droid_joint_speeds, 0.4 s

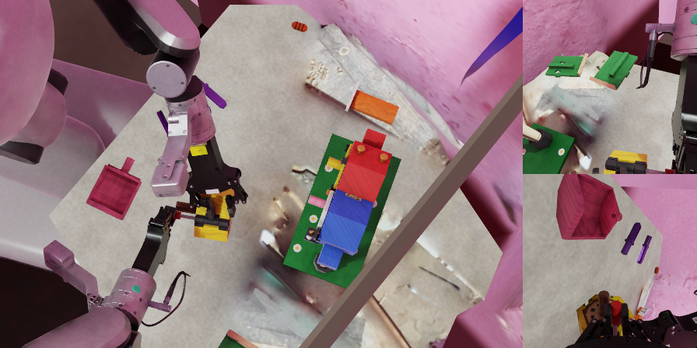R joints 50 73 -85 -112 -55 -37 -2, 273 -95 77, 0 81 -59, -7 59 80, 11. L joints -3 10 36 -119 42 49 -57, 349 -59 98, 42 -60 -68, -91 -33 -26, 26. Camera 459 -202 1343, -5 17 -98, 96 29 0

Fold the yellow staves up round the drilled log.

[0.03, -0.05, 0.01, 0.07, 0.02, -0.04, 0.01, 1.00, 0.00, 0.00, 0.00, 0.00, 0.00, 0.00, 0.00, 0.62]
